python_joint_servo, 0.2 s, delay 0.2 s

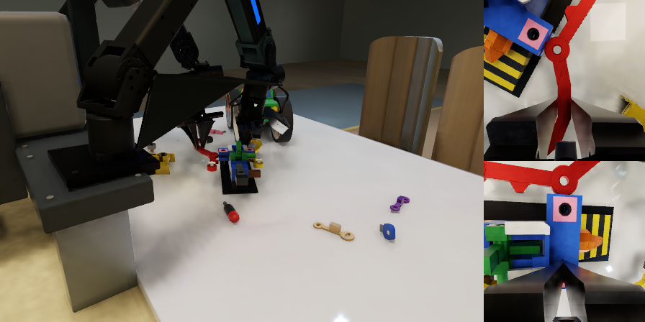R joints 22 137 84 -31 -13 51, 383 -55 78, -2 27 -96, 49 84 22, 0. L joints -26 128 66 -20 14 -115, 312 48 63, -4 -24 -97, -100 4 3, 15. Camera -146 -737 383, 56 74 -37, 79 -61 0
right.servo_j([0.380, 2.389, 1.470, -0.542, -0.220, 0.884])
right.gripper.move(0.000)
left.servo_j([-0.446, 2.242, 1.151, -0.346, 0.240, -2.006])
left.gripper.move(0.015)

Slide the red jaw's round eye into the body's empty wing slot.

right.servo_j([0.379, 2.403, 1.467, -0.521, -0.219, 0.883])
left.servo_j([-0.444, 2.220, 1.100, -0.282, 0.251, -1.997])
left.gripper.move(0.000)
